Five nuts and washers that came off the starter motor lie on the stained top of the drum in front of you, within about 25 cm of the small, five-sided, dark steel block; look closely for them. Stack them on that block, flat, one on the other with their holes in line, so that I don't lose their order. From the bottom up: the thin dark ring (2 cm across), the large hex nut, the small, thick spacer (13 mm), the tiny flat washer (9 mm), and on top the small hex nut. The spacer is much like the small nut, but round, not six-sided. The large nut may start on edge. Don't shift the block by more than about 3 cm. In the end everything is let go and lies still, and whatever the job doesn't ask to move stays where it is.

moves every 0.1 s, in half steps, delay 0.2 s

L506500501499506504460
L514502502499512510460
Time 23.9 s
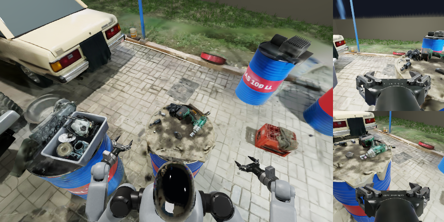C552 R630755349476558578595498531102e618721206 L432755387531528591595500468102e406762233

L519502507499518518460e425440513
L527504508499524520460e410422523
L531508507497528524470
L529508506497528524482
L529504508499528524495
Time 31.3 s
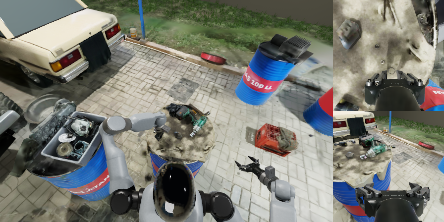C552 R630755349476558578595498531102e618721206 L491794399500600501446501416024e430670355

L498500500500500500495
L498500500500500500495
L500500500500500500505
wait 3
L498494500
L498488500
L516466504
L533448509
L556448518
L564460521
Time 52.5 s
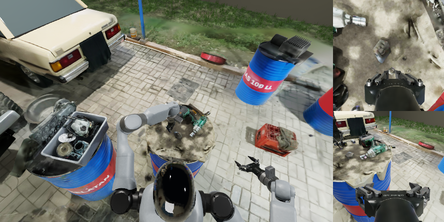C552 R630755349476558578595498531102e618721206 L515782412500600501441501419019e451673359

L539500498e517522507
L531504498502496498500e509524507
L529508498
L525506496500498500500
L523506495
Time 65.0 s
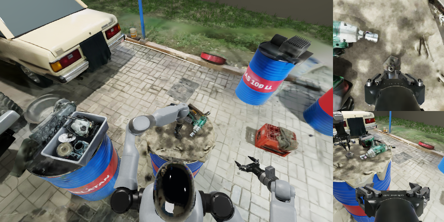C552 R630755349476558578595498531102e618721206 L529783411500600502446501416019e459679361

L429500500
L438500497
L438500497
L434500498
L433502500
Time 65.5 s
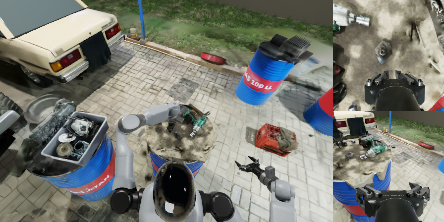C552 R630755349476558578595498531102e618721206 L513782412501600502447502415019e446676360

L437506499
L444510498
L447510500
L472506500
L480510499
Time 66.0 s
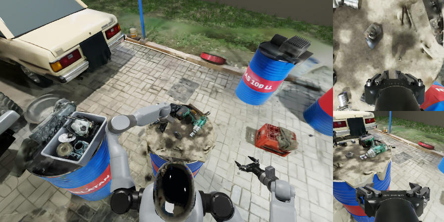C552 R630755349476558578595498531102e618721206 L498783412500600502447502415019e434675358

L482514499
L478518499
L482516497
L490510497e500494498
L494512499e506494501
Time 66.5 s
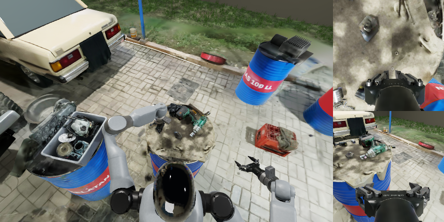C552 R630755349476558578595498531102e618721206 L492785412500600502447502415019e430675357

L500512500
L498516498
L500518498
L498516498
L500508498
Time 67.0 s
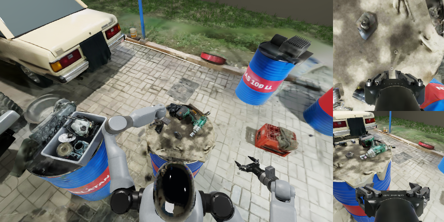C552 R630755349476558578595498531102e618721206 L491788412500600502447502416019e431675357

hold
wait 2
L500510500
L500514500
L498518500
L500516502
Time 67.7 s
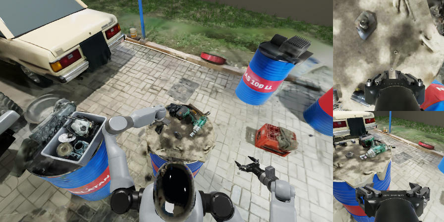C552 R630755349476558578595498531102e618721206 L491790412501600501447502416019e431676357

L500512500
L500510500
L498512502
L498510500500500500488
L498504500500500500488
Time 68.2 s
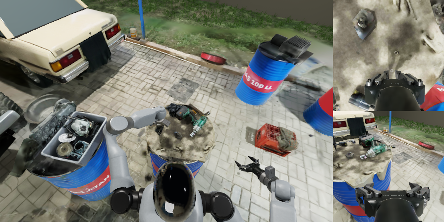C552 R630755349476558578595498531102e618721206 L491793412501600501446502416019e431678358

L498504500500500500492
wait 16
L498496498
L498490498
L510468499
L524446501
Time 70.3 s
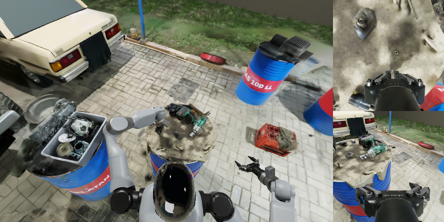C552 R630755349476558578595498531102e618721206 L491794412501600502446502416008e432678358

L556438502
L579442499
L585464498
L579480501
L567492500
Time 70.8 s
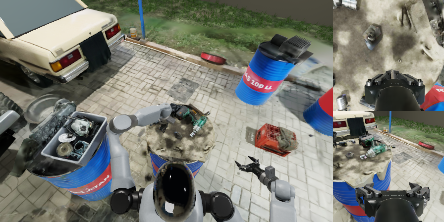C552 R630755349476558578595498531102e618721206 L502783411500600501446501416008e438674358

L569494498
L567496500
L561496499
L538496500
L532496501
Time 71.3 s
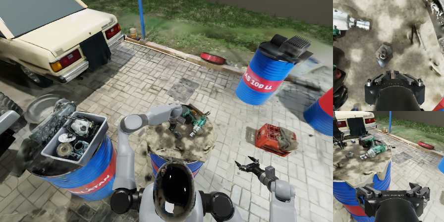C552 R630755349476558578595498531102e618721206 L519782411500600502446501416008e451675360

L530498500
L533498499
L524498500e516516504
L520498499e512516504
L516498498
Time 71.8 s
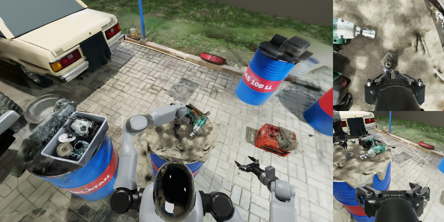C552 R630755349476558578595498531102e618721206 L526782411500600502446502416009e458677361

L514500500
L512504500
L514508498
L512504500
L508500501
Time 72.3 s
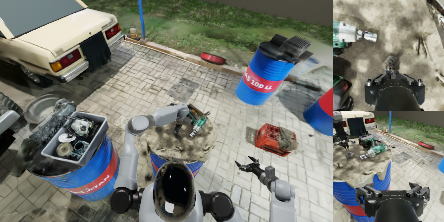C552 R630755349476558578595498531102e618721206 L529783410500600501446501416009e460679362

L504496503
L504496501
L504496501
L504496501
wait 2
L502502500
L502506498
L500506500
L500506500
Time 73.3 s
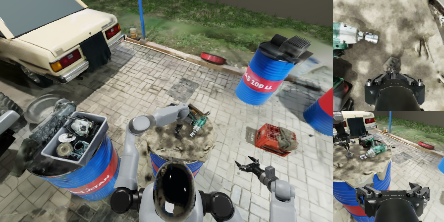C552 R630755349476558578595498531102e618721206 L530784410501600502446502416009e461680362

hold
hold
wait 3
L500500500500500502506
L500500500500500502506
hold
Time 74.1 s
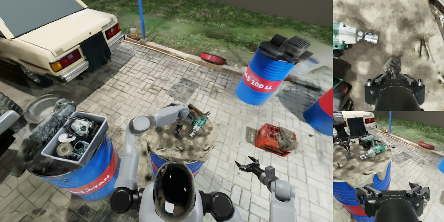C552 R630755349476558578595498531102e618721206 L531785410501600502446502416009e461680362

hold
hold
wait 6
L500488500
L500476500
L475476494
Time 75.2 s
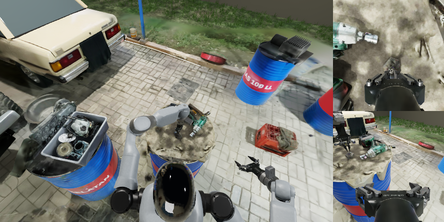C552 R630755349476558578595498531102e618721206 L531785410500600501446501416014e461680362

L452486485500496498500
L434496478498490498509
L436500470498488500509
L441500473500486500506
L443502474500484500500
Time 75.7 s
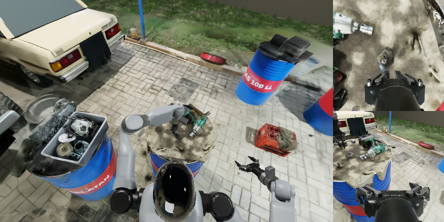C552 R630755349476558578595498531102e618721206 L520781408500600502451501413018e450676360

L443504476498484500500
L449506478498486500500
L472502486500492500500e482478487
L482510487500494500500e493480491
L481514491
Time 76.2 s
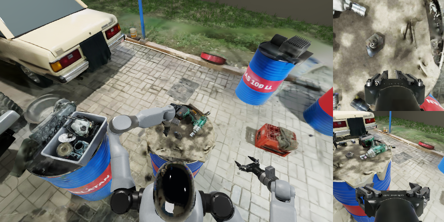C552 R630755349476558578595498531102e618721206 L506782404500600501464501407022e437674358

L477518491500494500500
L485514492
L493510493e507486495
L499510496e517482496
L498510500
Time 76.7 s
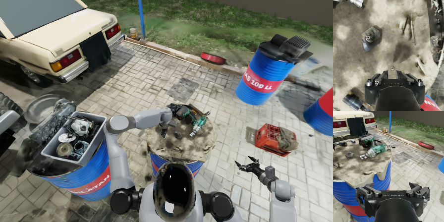C552 R630755349476558578595498531102e618721206 L501786402500600502468502405022e434672357

L500514498500498500500
L501514496
L500514498e514492500
L500508498e514488498
hold
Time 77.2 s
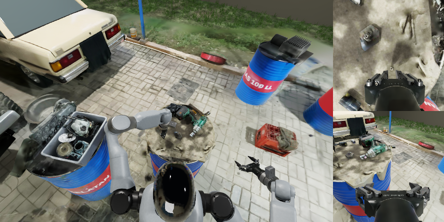C552 R630755349476558578595498531102e618721206 L501789402500600502469502405022e436671357

L502496500
L504498499
L504498499
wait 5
L500502500500508500500
L500504500500516500500
L498508502500524502500
L497510504500532502500
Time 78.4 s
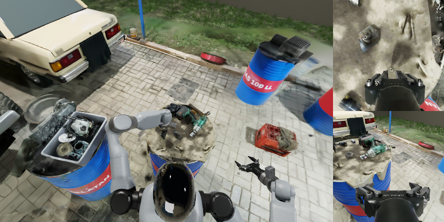C552 R630755349476558578595498531102e618721206 L501789402501600502465502406022e437669356

L497512504500530500500
L495512503500524500500
L496514501500512502500
L496516499
L496512499500500500486e491516505
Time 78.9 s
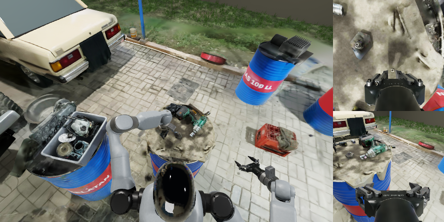C552 R630755349476558578595498531102e618721206 L501792402501600502444502417022e439670357

L496506501500500500486e489514504
L498500500498500500490
hold
hold
hold
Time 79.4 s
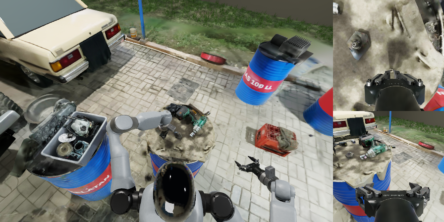C552 R630755349476558578595498531102e618721206 L501793402500600501443501418012e438671357

L500502502500500500505
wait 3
L500494500
L500488500
L512464504
L521444505
L544444515e518492501
L558456519502498500500e531506509
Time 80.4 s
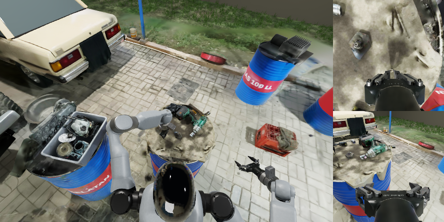C552 R630755349476558578595498531102e618721206 L502789402500600500443500418012e439671357

L558468517
L560480521500496498500
L559492523
L556498518
L538496514502496500500
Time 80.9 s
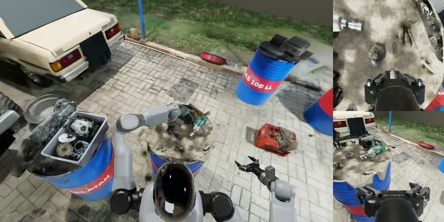C552 R630755349476558578595498531102e618721206 L516781406500600501444501417012e448671358

L531498513
L529500510e519522509
L527502508e517524509
L523500507
L519500507
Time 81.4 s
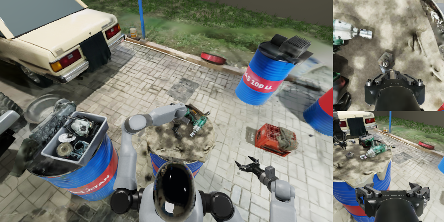C552 R630755349476558578595498531102e618721206 L525781409500600501445501416012e457674360

L513500506
L510504503
L510506503500498500500
L510510503
L508508503e503518505
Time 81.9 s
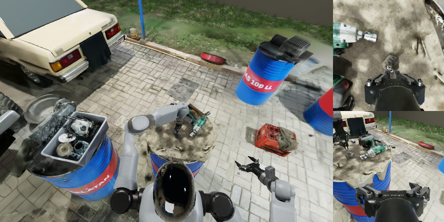C552 R630755349476558578595498531102e618721206 L529781410500600502446501416012e460677361

L504504503e497514504
hold
hold
hold
hold
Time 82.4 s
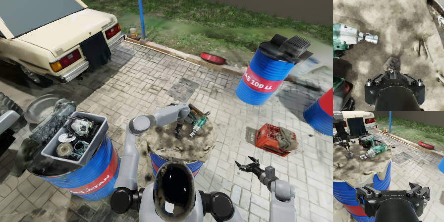C552 R630755349476558578595498531102e618721206 L530783410500600501446501416012e461679361

hold
hold
hold
L500504500
L500506500
L500508500
L500506500
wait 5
L500502500500500500514
L500500500500500500506
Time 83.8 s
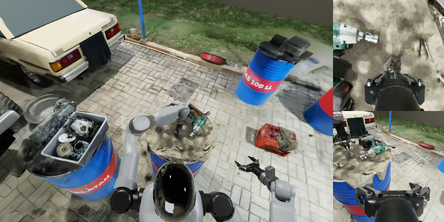C552 R630755349476558578595498531102e618721206 L530784410500600501446501416012e461680362

hold
hold
hold
hold
hold
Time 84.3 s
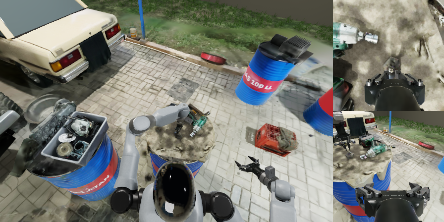C552 R630755349476558578595498531102e618721206 L531784410500600501446501416018e461680362

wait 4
L500490500
L500480500
L498458502500500500540
L495440503498500498540
L495424507500500498531
L493418509500500498512
L497434506
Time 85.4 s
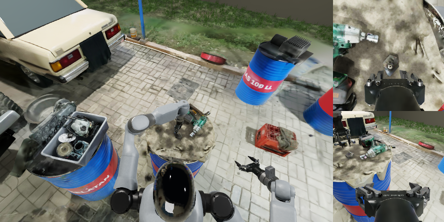C552 R630755349476558578595498531102e618721206 L529775411500600501446501416052e460675360

L497454508
L500480502
L502490500
hold
hold
